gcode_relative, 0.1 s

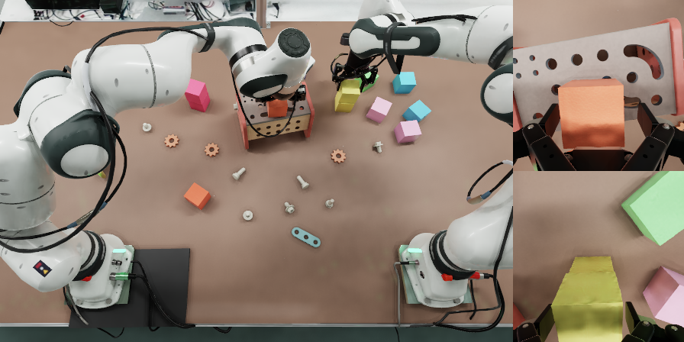R 577 -309 94, -25 2 -97, -9 -100 0, 80. L 460 -43 190, 21 2 -98, 4 -100 -1, 88. Camera -87 27 1040, 35 0 -94, 0 -100 0

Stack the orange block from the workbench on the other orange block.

T1 G91 G1 X0.0 Y0.0 Z0.0 A0.0 B0.0 C0.0 S79.7
T2 G91 G1 X0.1 Y-0.2 Z0.4
